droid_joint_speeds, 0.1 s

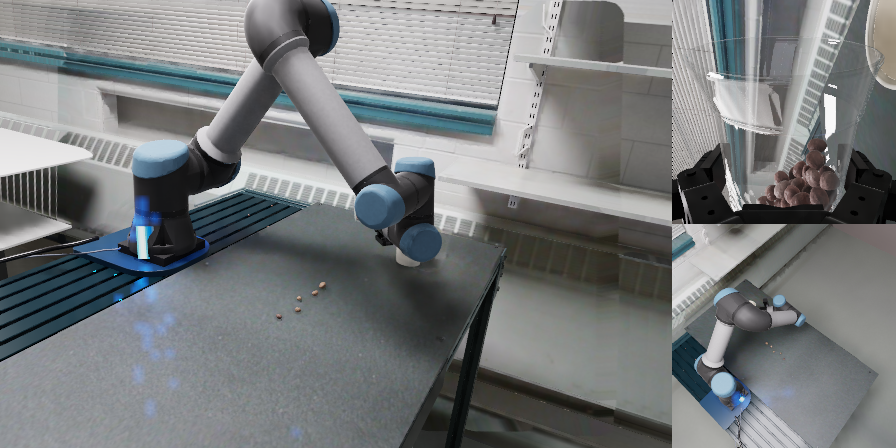R joints -183 -53 97 -52 -44 270, 401 289 136, -64 76 -10, 14 -1 -99, 70. Camera 820 -839 532, -39 85 -35, 89 45 9

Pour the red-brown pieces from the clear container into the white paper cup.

[0.01, 0.01, -0.06, 0.10, 0.02, 0.17, 0.65]
